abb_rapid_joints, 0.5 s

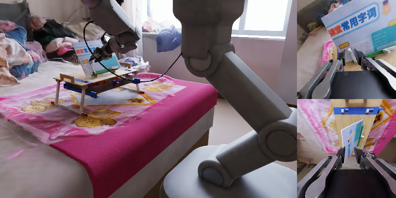R joints 53 68 -92 69 -120 26 56, 611 -9 392, 10 40 -91, -99 -3 -13, 30. L joints -22 -43 97 -119 -85 -8 -69, 540 174 245, 87 3 -49, -13 -95 -29, 27. Camera -461 948 466, 59 -73 -33, -78 -63 0
T_ROB_R: MoveAbsJ [52.7,68.4,-92.2,69.4,-120.1,26.0,55.8], vmax, fine, tool0;
T_ROB_R: g_MoveTo 30.4;
T_ROB_L: MoveAbsJ [-22.4,-43.1,97.1,-118.9,-85.5,-8.4,-68.8], vmax, fine, tool0;
T_ROB_L: g_MoveTo 26.8;

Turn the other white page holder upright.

T_ROB_R: g_MoveTo 30.8;
T_ROB_L: MoveAbsJ [-14.8,-43.1,90.4,-123.0,-85.8,-20.1,-74.7], vmax, fine, tool0;
T_ROB_L: g_MoveTo 28.1;
